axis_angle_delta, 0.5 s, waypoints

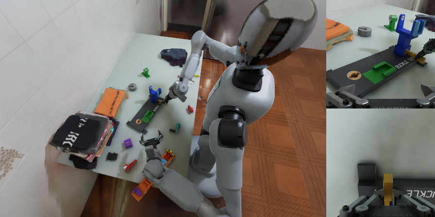R 421 -156 40, 49 -8 -87, 13 99 -2, 13. L 372 169 146, 47 -78 -41, -81 -56 16, 102. Camera 134 540 1041, 21 -53 -82, -93 -38 0

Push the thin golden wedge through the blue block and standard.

right position: 1.1 -0.3 0.0; gripper: 0.0
left position: 0.0 0.0 0.0; rotation: 0.91 -0.39 -0.11 0.1
